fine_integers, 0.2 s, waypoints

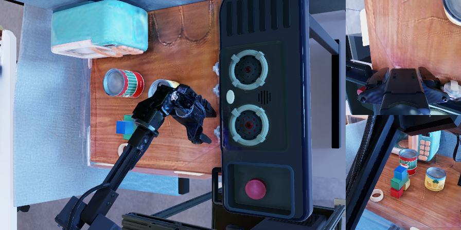R 327 -126 41, -41 -4 -91, 91 4 -41, 51. Camera 364 -489 755, -2 53 -85, 3 -85 -53
32742,-12605,4107,-19525,-20467,4532,5120

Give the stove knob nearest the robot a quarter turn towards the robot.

32508,-12659,3862,-19412,-20444,4581,5159
